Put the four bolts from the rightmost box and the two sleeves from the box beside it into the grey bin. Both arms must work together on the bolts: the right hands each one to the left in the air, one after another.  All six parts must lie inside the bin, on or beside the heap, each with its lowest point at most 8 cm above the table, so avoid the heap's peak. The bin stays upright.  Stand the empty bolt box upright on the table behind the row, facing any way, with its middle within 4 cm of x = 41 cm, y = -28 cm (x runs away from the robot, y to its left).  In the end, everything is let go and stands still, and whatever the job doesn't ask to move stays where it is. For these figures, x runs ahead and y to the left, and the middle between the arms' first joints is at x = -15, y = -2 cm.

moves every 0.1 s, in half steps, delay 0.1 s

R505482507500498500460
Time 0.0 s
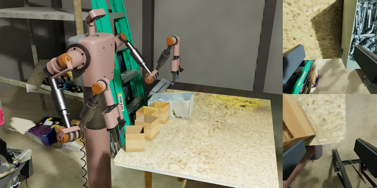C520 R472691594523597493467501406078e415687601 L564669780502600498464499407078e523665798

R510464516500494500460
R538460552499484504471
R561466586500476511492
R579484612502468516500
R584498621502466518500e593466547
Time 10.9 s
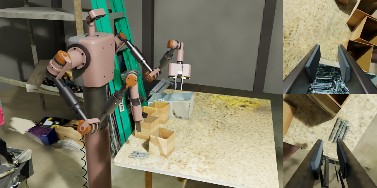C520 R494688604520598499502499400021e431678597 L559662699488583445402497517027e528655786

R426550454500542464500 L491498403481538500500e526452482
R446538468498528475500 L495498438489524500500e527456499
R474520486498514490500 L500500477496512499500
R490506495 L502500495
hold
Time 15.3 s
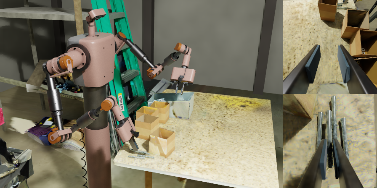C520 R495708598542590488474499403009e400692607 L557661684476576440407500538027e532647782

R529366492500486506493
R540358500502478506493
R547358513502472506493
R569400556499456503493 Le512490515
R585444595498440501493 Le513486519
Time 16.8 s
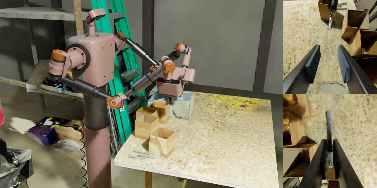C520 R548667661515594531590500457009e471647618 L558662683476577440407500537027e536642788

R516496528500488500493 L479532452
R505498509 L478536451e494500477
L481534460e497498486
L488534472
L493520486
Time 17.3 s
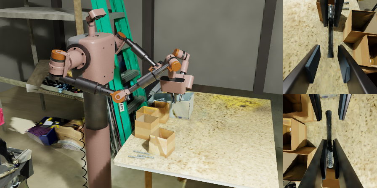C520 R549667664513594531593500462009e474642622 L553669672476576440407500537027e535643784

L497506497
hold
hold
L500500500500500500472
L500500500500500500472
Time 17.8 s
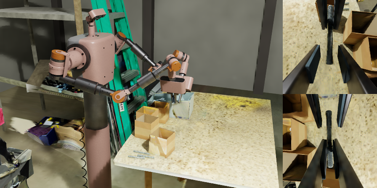C520 R549667664513594531593500462009e474642622 L552670672475576440407499538018e534643783

L499500498500500500491
L500500500500500500492
L500500500500500500492
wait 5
R500500500500500500515
R500500500500500500515
R500500500500498500509
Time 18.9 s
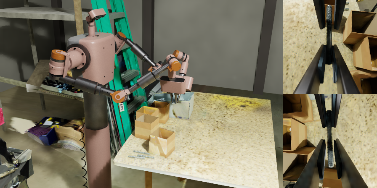C520 R549667664513594531592500462023e474642622 L553670672475576440407500538009e534643783

hold
hold
hold
R499500498509500497500
R499500496521500493500
R497504492537500485500
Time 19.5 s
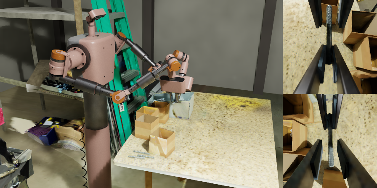C520 R549666664514592536593500463023e472645622 L553670672475576440407500538009e534643783

R497506491550500480500
R495506487555502480500
R495506487556502480500
R493506488556502478500
R493506488556502480500
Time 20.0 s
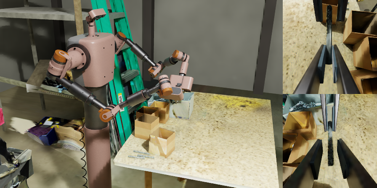C520 R549667662530560574593499464023e458664617 L553670672475576440407500538009e534643783

R495504487556502480500
R495504487557502482500
R496506489544502486500
R497506492531502491500e475520501
R497504497514500497500e487510494
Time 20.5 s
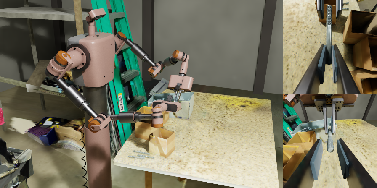C520 R548667660537519591593500462023e447675620 L553670672475576440407500538009e534643783

hold
hold
hold
hold
R500500500500500500478
R500498500500500500478
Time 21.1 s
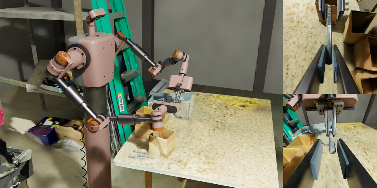C520 R547667659537518591593500462009e446676620 L552670672475576440408500539009e534643783

R500500500500500500492
R500500500500500500492
R500500500500500500492
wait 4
L500500500500500500514
L500500500500500500511
L500500500499500498507
hold
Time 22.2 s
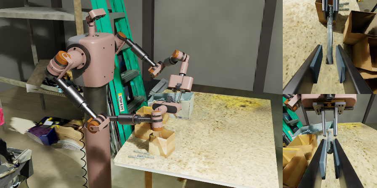C520 R547667659537518591593500462009e446676620 L552670671476576440407500537020e534643783

hold
hold
L504486511
L508472523
R493498486 L485474523496504501500
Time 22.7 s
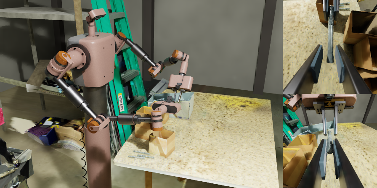C520 R547667659537518591593500462009e445677620 L553669673476576440407501537020e534644785

R482494468499504503492 L461480521493506505500
R461494463489522523492 L415504507488510507500e487546534
R441494466478538540492 L382526496484514508500e470570534
R428494471472546546492e439536479 L359538493483516511500
R424494472469548549492e463518473 L357538492481516511500
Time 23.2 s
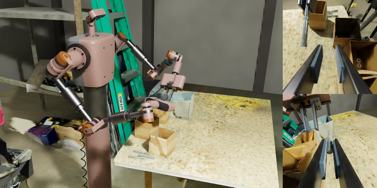C520 R539665652548535581582517444009e439681617 L535669675468569435410500544020e531653791

R421494471467546550492 L366538489482514509500
R421492471467548550492 L376538487484514508500
R424490472467548550492 L405546477489510506500
R425490474467548550492 L430554466495504504500
R430496483472548553492 L459552470
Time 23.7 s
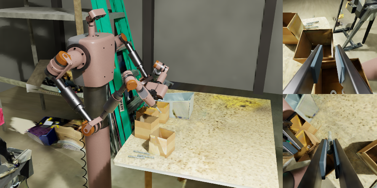C520 R518666644547577542535528410009e441678613 L506679671457558431415500553020e518670794

R434504494477548553492 L476548481e485512495
R449526518485550554492 L487540488e493506498
R459546540494552553492 L492538490
R473546544498538541492 L496522495
R483534536501524527492e505500519 L497508499
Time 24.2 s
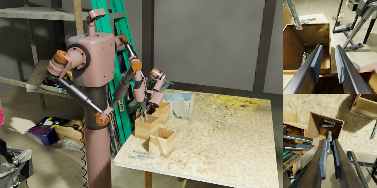C520 R504672647514598515476518405009e454670621 L501690666456558431415500553020e514674793

R492518518500512513492e501500497
R497506503
hold
hold
hold
L496500501500500500480
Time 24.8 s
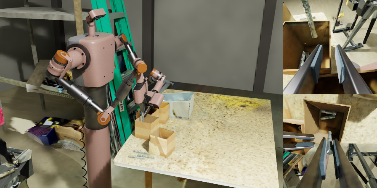C520 R502675650509599515469516406009e454670623 L501690666456558431415500553020e513674793

L493500505500500500480
L495500504
hold
hold
hold
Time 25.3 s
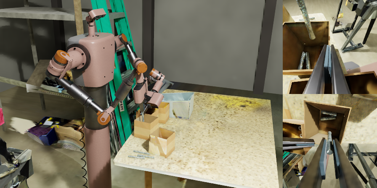C520 R502675650509599515469516406009e454670623 L500690666456557431416500554000e513674793

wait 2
R510516492497506503492
R522530484494514506492
R535550474487524511492
R545564467484528514492
R532558476487520511492e499498479
R517546488493510505492e494504479
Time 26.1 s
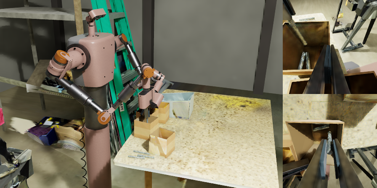C520 R511687644502600504452505413009e454670622 L500690666456557431416500554000e513674793

R506540494
R501540497
R499538498
R499534498502502499492
R502520506504510499492
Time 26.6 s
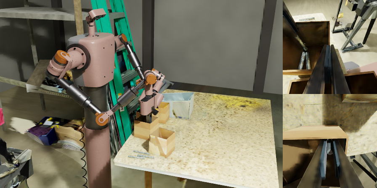C520 R512696643503600503451504413009e451673620 L500690666456557431416500554000e513674793

R504506511504518499492
R507500514506522498492e499500503
R508500516506522498492e500500500
R500500513504512499492
R491500510
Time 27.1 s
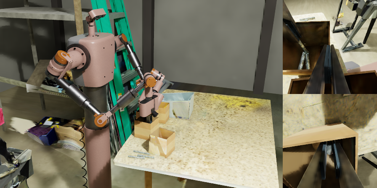C520 R513697646505600506437508423009e449674620 L501690666457558431415500553000e513674793

R486502509
R484500510
R486500509e497502491
R486500507e498500488
R490500497500490500492
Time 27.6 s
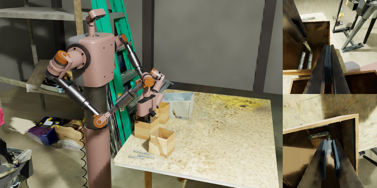C520 R509697648504600507437508423009e448675620 L501690666457558431415500553000e513674793

R493500488498482501492
R507500483500488500492
R517500483500496500492
R520500497500510500492
R520500510500522500492
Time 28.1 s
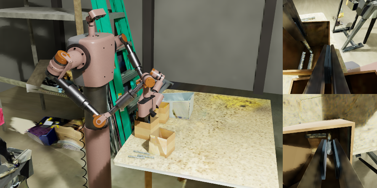C520 R510698645504600506441508419009e449674618 L501690666457558431415500553000e513674793

R518500521501530502492e512492517
R518500527501534502492e514492521
R518498527501534502492
R515500531503534501492
R514500527503530501492
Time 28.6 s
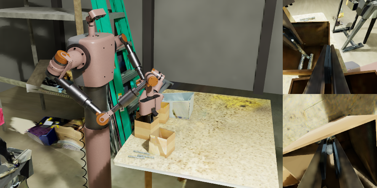C520 R515697651505600506419507441009e451673622 L501690666457558431415500553000e513674793

R511500524501526502492
R502500516501514502492e508494497
R495500510e503496484
R491500505
R489500506500502500492
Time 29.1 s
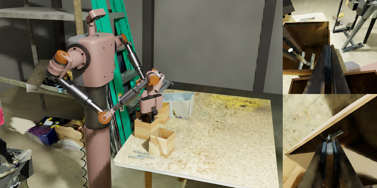C520 R516697655505600506413507451009e453672625 L501690666457558431415500553000e513674793

R490500508
R490500508501502502492
R495484504e511488483
R500470500e520480478
R505456496499496498492
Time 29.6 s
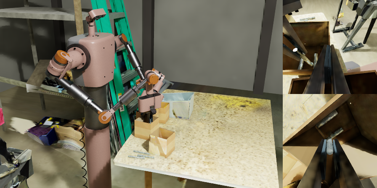C520 R514695657504600507412506452009e454671624 L501690666457558431415500553000e513674793

R505450492
R495450491501480496492
R484454491502464493492
R471456485503448490492
R465458481502434489492
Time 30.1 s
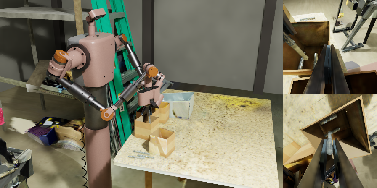C520 R511683655506599509428511431009e457666618 L501690666457558431415500553000e513674793

R463460479502434489492
R463460479502436489492
R471470485503452490492
R481480490502470493492
R492492495501486497492
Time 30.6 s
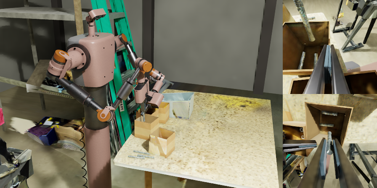C520 R503675651508599515468517407009e456665610 L501690666457558431415500553000e513674793

R499496496
hold
hold
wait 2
R503520497494508502492
R505540492491516505492
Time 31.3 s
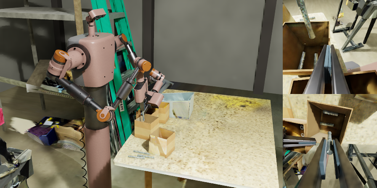C520 R503674651509598515471517406009e456665608 L501690666457558431415500553000e513674793

R508566487487524511492
R509582484486528514492
R507570489489522510492
R502552495492514507492e484522514
R501542497497506503492e483522512
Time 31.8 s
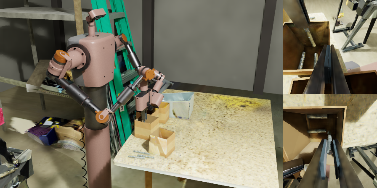C520 R505691647502600503452503412009e452669609 L501690666457558431415501553000e513674793

R500540500
R499528503503502497492
R499516504509500495492
R501506502508500497492
hold
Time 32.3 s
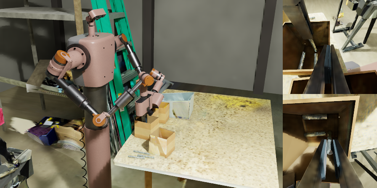C520 R505697647504600507451508413009e448673610 L501690666457558431415501553000e513674793

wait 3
R501500504
R504500505
R505500509
R506500511
R506500511
R506500511
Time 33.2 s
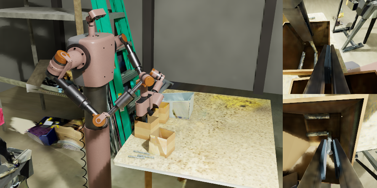C520 R506697649504600507451508413009e448673611 L501690666457558431415501553000e513674793

R503500508
hold
R501492502
R499486503
R498482505
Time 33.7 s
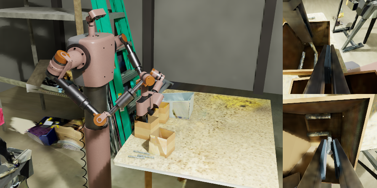C520 R506696650503600506451507413009e449673612 L501690666457558431415500553000e513674793

R498480505
R499480504
R500480506
R503478509
R506476511
